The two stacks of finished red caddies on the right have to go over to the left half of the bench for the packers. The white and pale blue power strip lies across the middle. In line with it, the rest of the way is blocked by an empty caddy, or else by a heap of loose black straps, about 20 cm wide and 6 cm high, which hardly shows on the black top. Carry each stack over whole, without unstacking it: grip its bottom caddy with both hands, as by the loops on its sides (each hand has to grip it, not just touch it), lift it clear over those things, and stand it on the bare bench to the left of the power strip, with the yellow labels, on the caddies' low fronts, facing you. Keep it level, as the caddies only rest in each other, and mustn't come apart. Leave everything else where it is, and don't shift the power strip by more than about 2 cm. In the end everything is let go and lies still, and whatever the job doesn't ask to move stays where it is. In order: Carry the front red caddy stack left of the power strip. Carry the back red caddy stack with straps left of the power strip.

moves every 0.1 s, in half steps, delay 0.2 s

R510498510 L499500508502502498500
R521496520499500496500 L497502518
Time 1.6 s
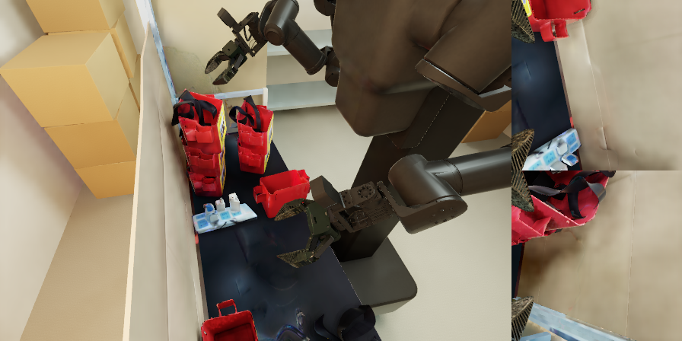C546 R456605454426558465459502591095e574595463 L508641322419559500498498600095e639568332

R547494543497504491488 L493502541505504495488e493506458
R567490560498504489488 L492504559510506492487e489512447
R590496577498508486475e564470527 L487502585512512490475
R605504583497510483480 L485504597514512488480
R614518583497514483470 L481504610518514487471e457550480
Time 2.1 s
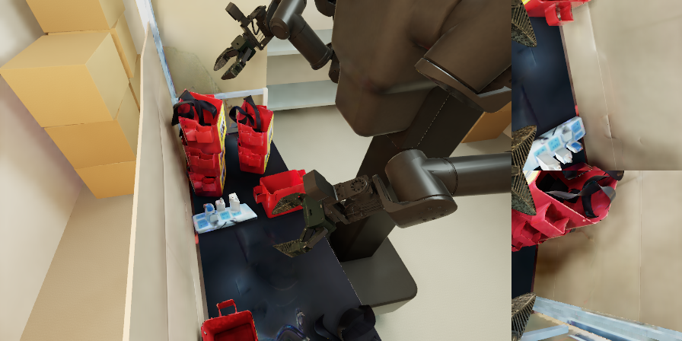C546 R466603462429561464461508592085e580592465 L508643331423564505501493600086e637571327

R617532577495518483478 L478502616519514485479e444558482
R617550565491522484468 L475502623519516485469
R614564558490526486477 L471500631521516485477
R623588562489532484475e670290536 L473504633521516483475
R635608564485538483484e644288525 L473504635521516483484e408562539
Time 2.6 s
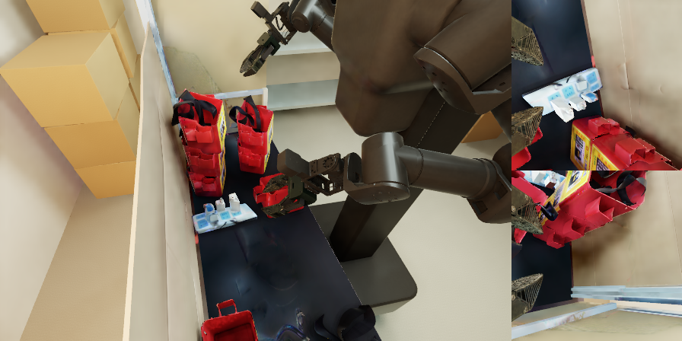C546 R490609477432566468471517594045e601580464 L505646360436572525511477597047e625583327

R635630562481542482489e597324513 L475508634521516483489e406552537
R628642546479538482495 L478514628519516483495
R589636511477532490500 L487522622521514481500
R561632498476534496500e499508494 L496528617523514482500
R543620485476530498500e490524498 L507540590519514483500e443518492
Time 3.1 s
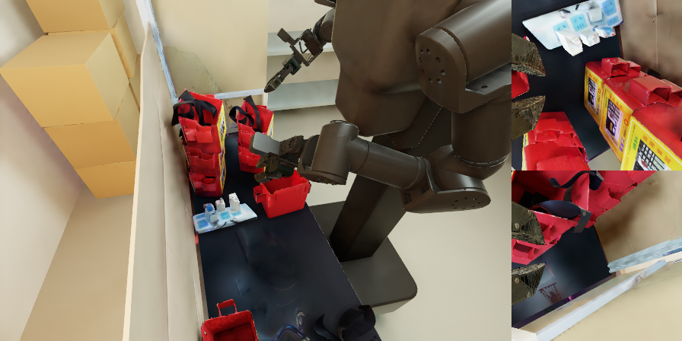C546 R513634488429567478500531595024e624550466 L501650393453575546518457588026e605595337

R530608477480524499500 L510546569515512486500
R510572477486516500500 L512540539510508490500
R501546480490512500500e490516508 L512526524507506493500
R497518491496506501500e495500517 L503512509e486504473
R505510493 L502504502e490504474
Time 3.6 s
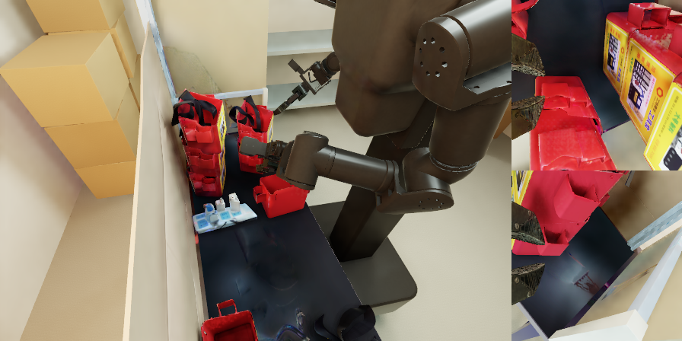C546 R521658485425565483520546587024e622555464 L504659412468572561519442579026e594599339

R502502500 L499504494
hold
hold
hold
hold
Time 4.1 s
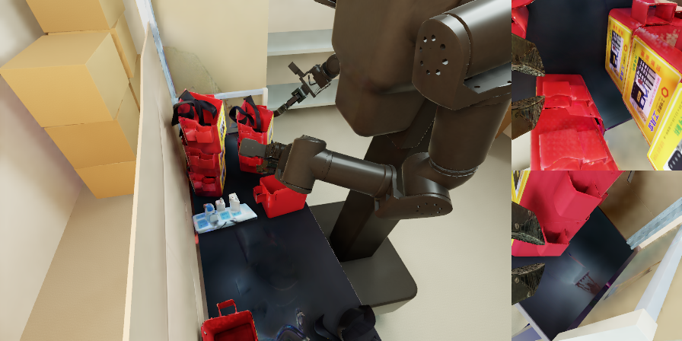C546 R521660484425564484521547586024e622555466 L504660413469572562519441578026e592600336

R493506495 L499504508
R485510491 L495508515
R465516480e482510533 L493514529
R452522473500498502500e474516542 L489516539502498500500e473504489
R454524472 L489520539e469506482
R459522481 L489530527
R462522487e472520534 L489528527
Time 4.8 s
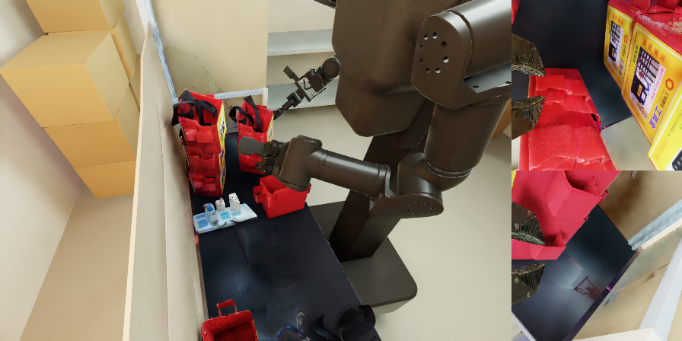C546 R515664481425565484522546586024e619558471 L502662419468571562518440578025e589600336

R465522490e470514542 L489524529
R469524489 L489524527e464504486
R469522491 L488522524e459504479
R473516493e476514524 L490524512
R479510494e479504529 L494514511
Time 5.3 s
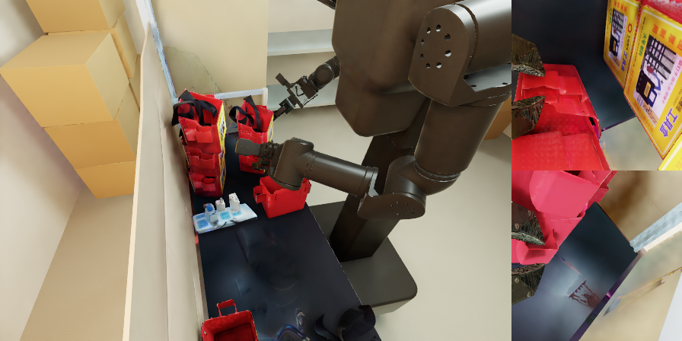C546 R508670479425565483521547586024e613563477 L500669425468571562518440578025e582601336

R489506494500496500476 L496504510500500500475
R492502497500498500476 L497500506500500500475e478500476
R496498499500500500484 L498498502500500500482e475500467
R498498498500500502489 L498500498500502502485
R498482500500500502489e498480522 L498486498500500502485
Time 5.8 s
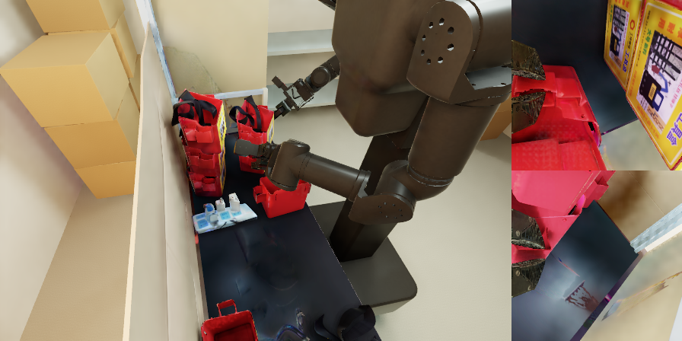C546 R505672478426565483521546586012e609564481 L499671427468572562518440578016e577601333

R498466500500500502489e501468529 L498470500500500500485
R496458499 L498460500e486498473
R496458499 L496460499e481498468
R498472502 L496474499
R498486502 L496488501
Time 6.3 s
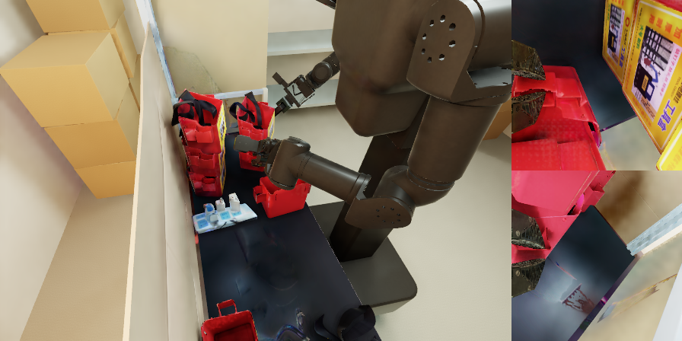C546 R505667478425564483521547586012e610560484 L499666427469572562518441579016e576601329

hold
R498496500
hold
hold
R496498499
hold
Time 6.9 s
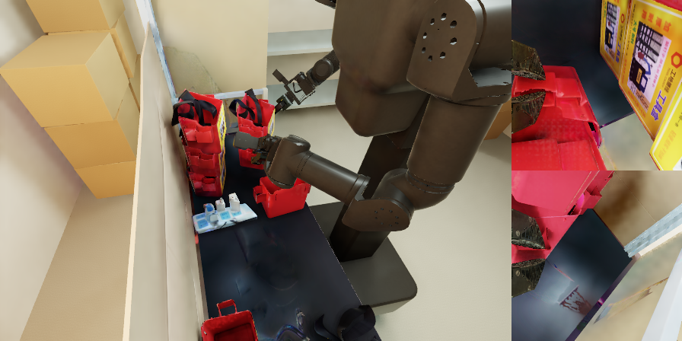C546 R505664478425564483521547586012e611558485 L499664427469572562519441578016e574601327

hold
hold
R499490492 L501490492
R500482486500498500490 L505482485500498500490
R503462468500494498490 L512462466500494500490
R506446454500492498490 L518446452500492500490e531492451
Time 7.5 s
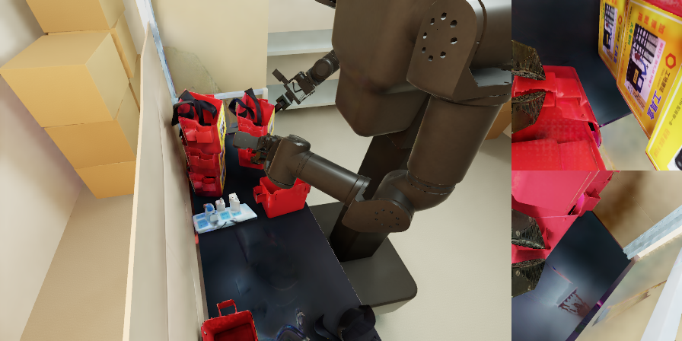C546 R504663477425564483520547586012e611556485 L498663426468572562519441578016e575601326

R500426439500490500490 L517428438502490500490e535488441
R498418431500490500490 L516418430500490500490
R493414426500490500490 L511414425500490500490
R489414425500488500490 L507414424502490500490
R483418420500488500490 L501420421502490500490
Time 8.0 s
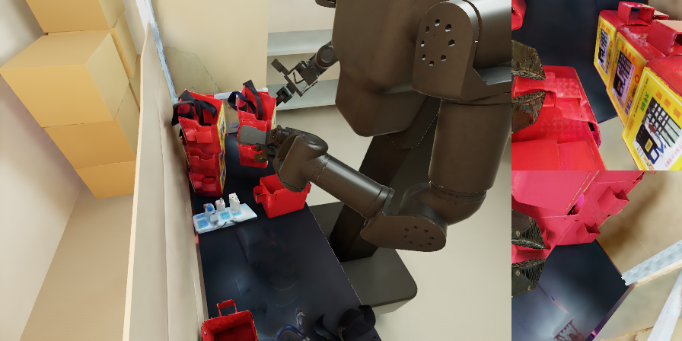C546 R503647463427564477514547587012e614547487 L502647411463572559512441580016e582598315

R480424415500488500490 L498424416500490502490
R477432409500488500490 L495434410500488502490
R474438404500488500490 L494440406500488502490
R469452397500488500490 L491454399500488500490
R466462393500488502490e459580503 L488464394500486502490
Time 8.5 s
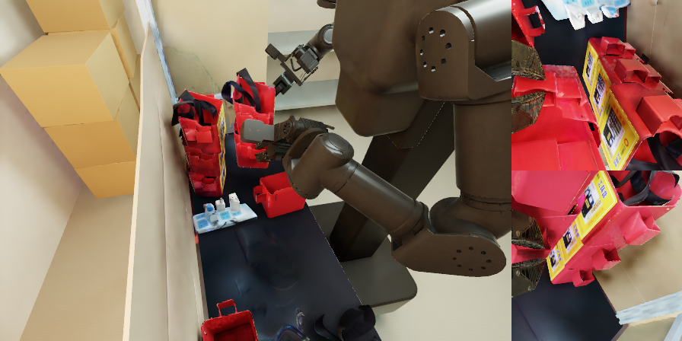C546 R498628442430565470505546588012e612544491 L502628391458572556504440580016e589593302

R463478388498486502490e448604493 L486482392500486502490e540454446
R461488386498486502490 L487494390498486500490
R459502385497486504490 L489512388498488500490
R459512383497488504490 L489522388498488500490
R463528386498488502490 L492540391498486498490
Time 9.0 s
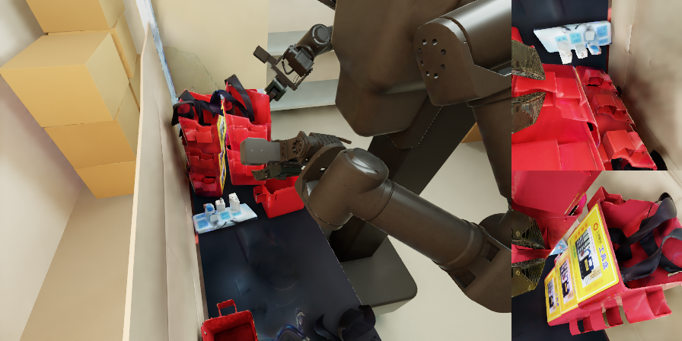C546 R491623416434565463496546589012e601564490 L499622365452571551496440580016e597582288

R463534388498488502490 L492548395498486498490
R466546393498488502490 L495560400498486498490
R468550393498488502490 L495564402498488498490
R473560398498490500490 L500572405498488498490
R473562400498490500490 L500576407498488498490
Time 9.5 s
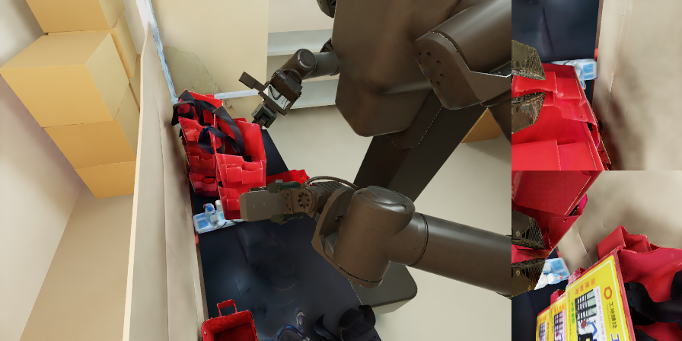C546 R483633390438565456487546588012e585586477 L496631340447571546489440579016e606574283

R476568403498490500490 L503582411500486498490
R478570405498490502490 L502582415500486498490
R483572408498490502490e437526453 L506584418500488498490
R485572410498490500490e433522456 L508584418500488498490
R487570423500490500490 L508582430498490498490
